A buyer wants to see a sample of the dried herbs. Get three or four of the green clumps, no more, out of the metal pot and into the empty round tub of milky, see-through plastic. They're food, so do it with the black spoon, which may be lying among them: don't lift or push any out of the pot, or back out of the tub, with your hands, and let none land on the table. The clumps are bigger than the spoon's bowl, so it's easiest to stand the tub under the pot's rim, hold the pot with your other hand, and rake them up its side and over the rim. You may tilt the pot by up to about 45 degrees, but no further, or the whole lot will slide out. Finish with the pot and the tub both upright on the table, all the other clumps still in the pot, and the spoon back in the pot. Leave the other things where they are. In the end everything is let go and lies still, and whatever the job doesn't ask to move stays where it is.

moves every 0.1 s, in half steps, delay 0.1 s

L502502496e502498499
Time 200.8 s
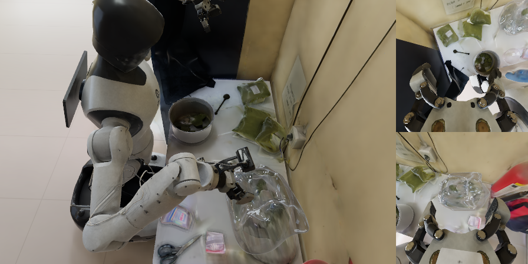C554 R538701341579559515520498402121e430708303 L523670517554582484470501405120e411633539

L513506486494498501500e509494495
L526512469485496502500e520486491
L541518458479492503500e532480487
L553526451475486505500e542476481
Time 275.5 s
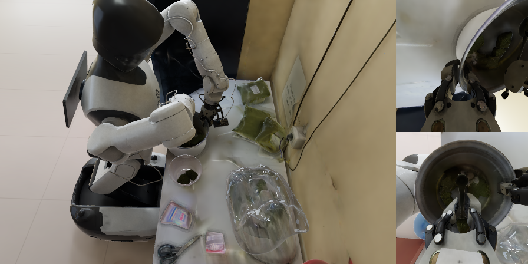C554 R482757443501594534600497507014e480648360 L512771452484597482411478460007e486642495

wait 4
R496468500502492499490
R490436499502482499490
R494422490504486500490
R498426480507494501490
R500440463512502500490
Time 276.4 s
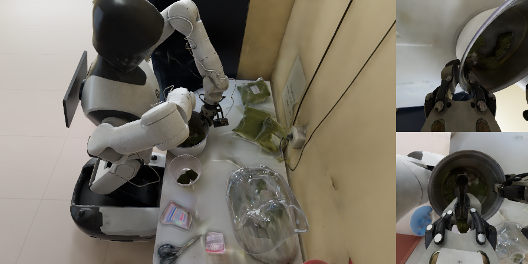C554 R480744441497593536599497516014e474645352 L512771452484597482411478460007e486642495

R501452449516508500490
R499480438522512502490
R499500434527514503490
R494524437531514505490
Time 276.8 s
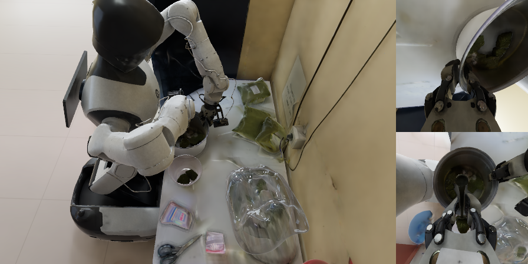C554 R481738429500587550599495509014e465648333 L512771452484597482411478460007e486642495

R496536445534512504490
R491528468521508504490
R491516475525504507490
R496510472536500503490
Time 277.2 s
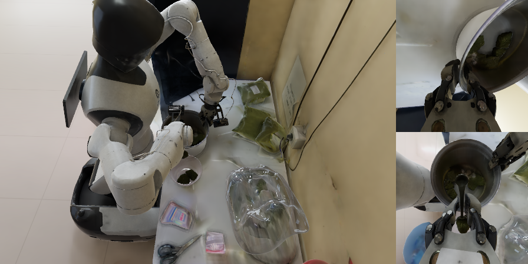C554 R481743421502577564600494504014e457661316 L512771452484597482411478460007e486642495

R497514467540504505490
R498512469540504505490
R500512472537504504490
R501510477532504505490
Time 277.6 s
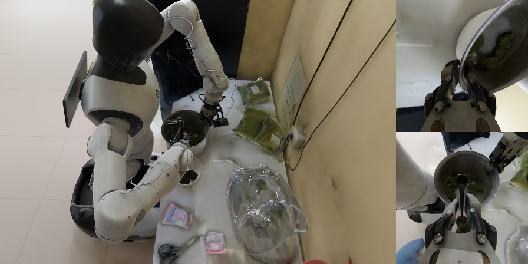C554 R480746414501554584600494503014e443679304 L512771452484597482411478460007e486642495

R499510482525504504490
R500508488513502502490
R499506489511502503490
R499504489514500501490
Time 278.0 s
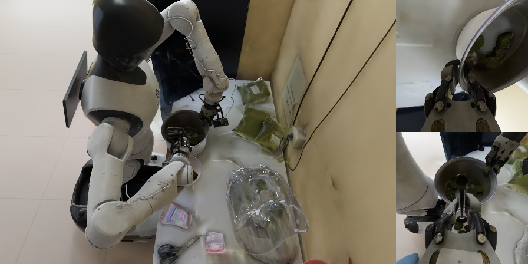C554 R481747412502542591600494501014e436686302 L512771452484597482411478460007e486642495

R498506488515500503490
R498506488515502503490
R499508487515502503490
R498506492509500504490
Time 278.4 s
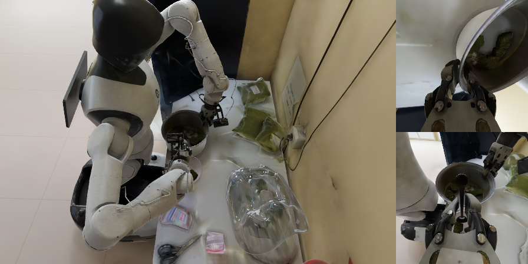C554 R481748409502533594600494500014e435689301 L512771452484597482411478460007e486642495

R496506498
R497502502
hold
hold
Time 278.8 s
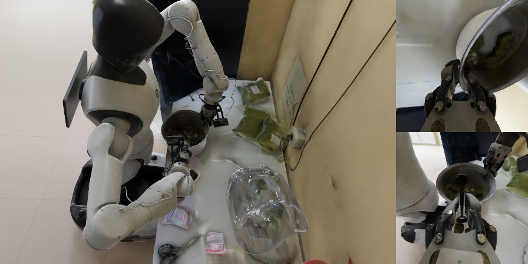C554 R480748409501531595600496500014e435689301 L512771452484597482411478460007e486642495

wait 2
R500482512484500500490
R499466523467500498490
R499442535465498495490
R500438537465498495490
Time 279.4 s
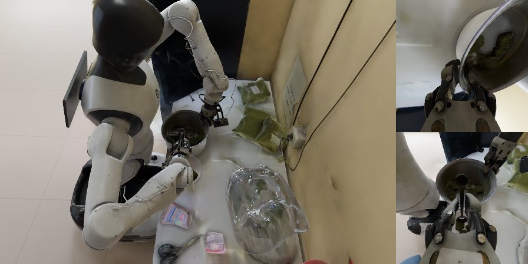C554 R481745412502545589600498499014e436685302 L512771452484597482411478460007e486642495

R501434543468496495490
R503430546469496495490
R505460557474496494490
R504488567476494495490
